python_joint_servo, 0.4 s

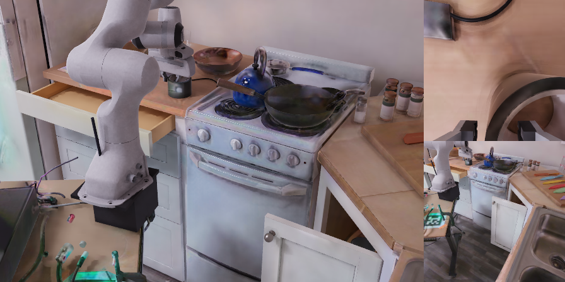R joints 0 38 11 -112 -12 147 74, 599 125 45, -1 1 -100, -17 -99 -1, 36. Camera -1102 -704 856, 81 31 -50, 36 -93 0
arm.servo_j([0.001, 0.655, 0.200, -1.947, -0.207, 2.574, 1.295])
arm.gripper.move(0.036)

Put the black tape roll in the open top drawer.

arm.servo_j([0.013, 0.659, 0.190, -1.945, -0.225, 2.586, 1.318])
arm.gripper.move(0.035)
